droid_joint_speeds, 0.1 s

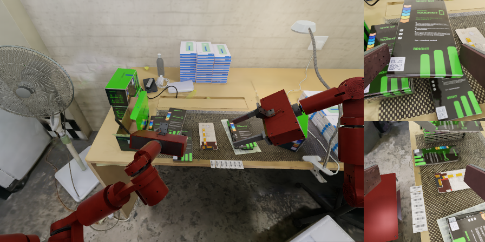R joints 148 -73 -95 -80 72 111 -45, 488 -178 180, 13 75 -65, 98 -18 0, 94. L joints -106 -108 159 -101 38 90 -49, 550 51 109, 81 -17 -56, -20 -98 0, 78. Torso joints 569. Base. Head 0 45. Camera 111 1 609, 71 0 -71, 0 -100 -1

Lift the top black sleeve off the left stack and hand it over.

[0.00, 0.00, 0.00, 0.00, 0.00, 0.00, 0.00, 0.00, -0.29, 0.32, -0.16, -0.38, -1.06, -0.46, 0.77, 0.60, 0.000, 0.000, 0.000, 0.00, 0.00, 0.00]
